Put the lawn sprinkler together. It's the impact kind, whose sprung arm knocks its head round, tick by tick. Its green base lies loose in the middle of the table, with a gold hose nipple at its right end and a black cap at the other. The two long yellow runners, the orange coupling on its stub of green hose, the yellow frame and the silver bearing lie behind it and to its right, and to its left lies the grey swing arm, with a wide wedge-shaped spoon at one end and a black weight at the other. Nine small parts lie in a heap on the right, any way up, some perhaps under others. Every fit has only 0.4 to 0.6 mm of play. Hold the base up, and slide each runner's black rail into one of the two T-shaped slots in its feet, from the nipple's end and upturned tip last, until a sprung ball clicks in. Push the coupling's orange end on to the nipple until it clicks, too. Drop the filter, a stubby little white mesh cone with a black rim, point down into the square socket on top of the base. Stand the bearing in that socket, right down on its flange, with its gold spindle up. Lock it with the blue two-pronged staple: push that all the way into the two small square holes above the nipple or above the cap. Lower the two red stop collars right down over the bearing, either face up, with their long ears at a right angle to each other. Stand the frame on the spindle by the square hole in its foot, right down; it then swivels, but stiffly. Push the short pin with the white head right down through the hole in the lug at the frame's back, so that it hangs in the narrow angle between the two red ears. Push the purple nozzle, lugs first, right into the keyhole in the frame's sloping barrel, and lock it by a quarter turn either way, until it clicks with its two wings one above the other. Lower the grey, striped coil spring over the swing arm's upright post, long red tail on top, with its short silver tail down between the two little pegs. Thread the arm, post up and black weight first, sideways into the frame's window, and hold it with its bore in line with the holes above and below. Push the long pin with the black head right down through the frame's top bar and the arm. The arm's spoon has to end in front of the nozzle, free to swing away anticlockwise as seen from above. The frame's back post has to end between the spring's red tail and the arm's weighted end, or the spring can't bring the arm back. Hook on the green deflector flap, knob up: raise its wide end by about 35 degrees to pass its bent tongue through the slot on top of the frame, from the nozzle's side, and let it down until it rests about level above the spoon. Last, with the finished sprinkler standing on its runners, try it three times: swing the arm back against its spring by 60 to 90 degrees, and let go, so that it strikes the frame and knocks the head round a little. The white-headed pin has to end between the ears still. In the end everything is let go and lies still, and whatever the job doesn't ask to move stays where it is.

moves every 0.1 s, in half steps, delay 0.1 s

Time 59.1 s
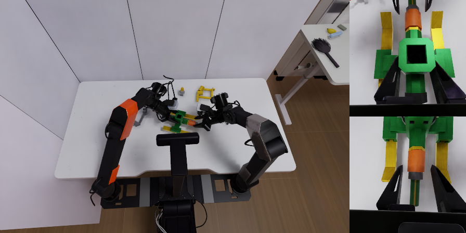C561 R532708359431570516529507595042 L514712364577559477472499404040

R541500533469544500492 L499544503498498496490
R541508535467546501495 L499550498
R542512534467546501493 L498540496
R543512532467546501495 L500530496
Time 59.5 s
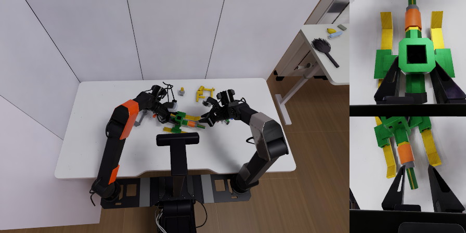C561 R540708364435574520555527579033 L514718365578558478473500404040

R545510531468548503492 L501516497
R544510529468548503494 L501508497
R546510528470548502500 L501506497496500497514
R545510526470548502500 L499506498496500497512
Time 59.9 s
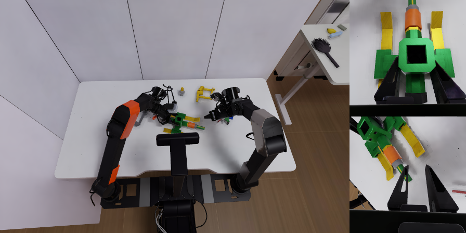C561 R549710369442578523578545544025 L514720365579558478473500404040

R546510524470550502500 L499506498498500501511
R548510523471550504500 L492524497495498507500
R549510522471548504500 L487522500494500501500
R548510520471550504500 L477514503495500494500
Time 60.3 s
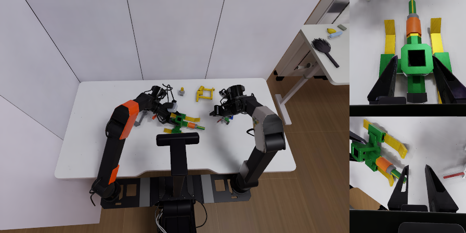C561 R556712371448582524585551509025 L514718365580555478473502404051

R548510520471550504500 L462508508494498488500
R549510517471550506500 L454506510494498483500
R550510515473550505500 L453510513494498483493
R551510512473552505500 L456514511493498486493
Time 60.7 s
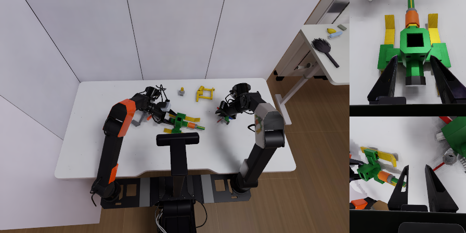C561 R565714374454585523579552468025 L508718367585546476473501404050

R550508510473552505500 L467516506493498490491
R550506510473550505500 L477518503493498495495
R550506510475550504500 L488514499
R550508510475552504500 L495510498
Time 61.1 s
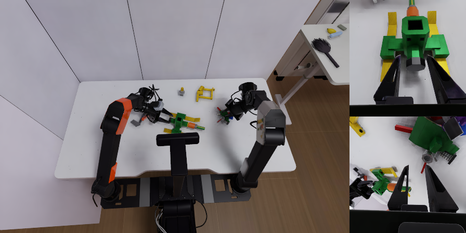C561 R574715375459589522560544433025 L503719369589539476474501404041

R542508508479544504500 L498508496498500501482
R536506504484534504500 L498508496498500501482
R520502503492518502500 L498508496498500501490
R512500505497506499500 L498506496498500501494
